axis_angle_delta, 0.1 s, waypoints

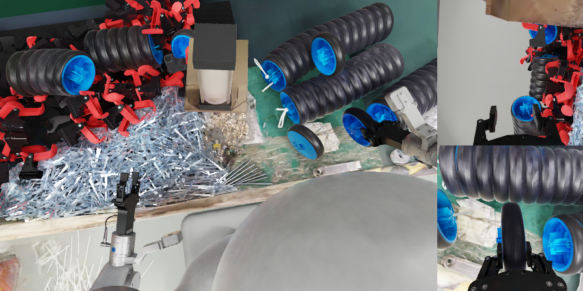R 308 -388 159, 58 14 -80, 38 -92 11, 31. L 269 272 204, 94 -25 24, 20 -19 -96, 53. Camera 115 74 944, 26 -4 -96, -17 -99 0

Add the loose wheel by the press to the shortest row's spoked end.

right position: -0.4 -0.5 -0.8; rotation: -0.36 0.84 -0.40 0.6; gripper: 1.7
left position: 0.0 0.0 -0.1; rotation: -0.11 -0.20 -0.97 0.5; gripper: 5.3
